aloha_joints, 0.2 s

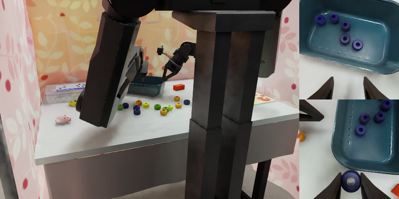R joints -33 35 48 -101 -49 10 64, 427 -96 96, 30 47 -83, 83 -56 -1, 26. L joints 21 -10 -38 102 16 14 -74, 445 32 96, 55 -28 -78, -45 -90 1, 42. Camera -578 382 391, 87 -35 -34, -37 -93 1
[0.363, -0.175, -0.663, 1.788, 0.287, 0.252, -1.292, 0.42, -0.574, 0.616, 0.839, -1.757, -0.859, 0.174, 1.116, 0.26]

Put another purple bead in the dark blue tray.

[0.276, -0.209, -0.672, 1.889, 0.239, 0.310, -1.300, 0.43, -0.642, 0.581, 0.825, -1.641, -0.869, 0.257, 1.113, 0.12]
